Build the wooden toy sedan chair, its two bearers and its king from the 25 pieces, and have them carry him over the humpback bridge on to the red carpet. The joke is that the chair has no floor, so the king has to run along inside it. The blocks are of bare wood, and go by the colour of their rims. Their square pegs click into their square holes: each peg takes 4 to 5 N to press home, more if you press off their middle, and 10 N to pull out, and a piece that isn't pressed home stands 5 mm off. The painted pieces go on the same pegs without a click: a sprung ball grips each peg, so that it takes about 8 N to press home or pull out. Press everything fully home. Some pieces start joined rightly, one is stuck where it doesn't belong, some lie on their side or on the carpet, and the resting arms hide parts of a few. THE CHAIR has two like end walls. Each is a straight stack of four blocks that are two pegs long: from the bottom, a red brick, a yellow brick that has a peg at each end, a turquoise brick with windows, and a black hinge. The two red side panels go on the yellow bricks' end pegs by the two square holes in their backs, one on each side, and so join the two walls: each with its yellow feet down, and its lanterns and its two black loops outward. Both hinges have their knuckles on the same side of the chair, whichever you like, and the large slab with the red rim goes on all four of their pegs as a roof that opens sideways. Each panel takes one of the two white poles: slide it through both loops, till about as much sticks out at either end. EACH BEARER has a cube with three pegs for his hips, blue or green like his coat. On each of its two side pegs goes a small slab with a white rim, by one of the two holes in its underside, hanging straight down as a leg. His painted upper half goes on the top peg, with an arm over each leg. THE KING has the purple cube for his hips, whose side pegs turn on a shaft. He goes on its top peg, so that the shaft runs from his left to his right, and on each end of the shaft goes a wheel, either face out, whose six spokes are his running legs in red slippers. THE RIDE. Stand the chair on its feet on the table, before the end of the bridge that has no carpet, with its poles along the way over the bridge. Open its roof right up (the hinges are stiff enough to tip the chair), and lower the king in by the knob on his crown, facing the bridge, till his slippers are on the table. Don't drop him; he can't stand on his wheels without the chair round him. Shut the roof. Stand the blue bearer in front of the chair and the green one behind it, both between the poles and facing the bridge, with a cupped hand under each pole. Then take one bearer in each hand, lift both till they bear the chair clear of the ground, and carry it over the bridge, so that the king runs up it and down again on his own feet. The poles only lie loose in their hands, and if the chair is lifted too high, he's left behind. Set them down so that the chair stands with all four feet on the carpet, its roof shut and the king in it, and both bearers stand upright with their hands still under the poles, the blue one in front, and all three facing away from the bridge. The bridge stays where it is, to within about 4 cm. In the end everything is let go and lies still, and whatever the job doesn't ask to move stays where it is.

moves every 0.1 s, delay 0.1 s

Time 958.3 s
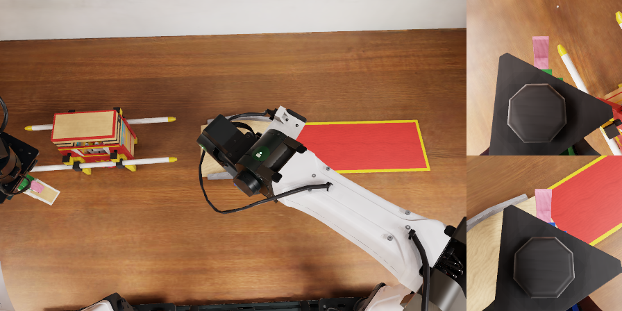C568 R517657319523579557588507454030 L394645299462591516543502590030

R422493534507463490490 L466483548511546497490
R422496530509464490490 L461484546515547502490
R423500525510466489490 L458485543517548506490
R443519515507476490490 L454487538520547511490
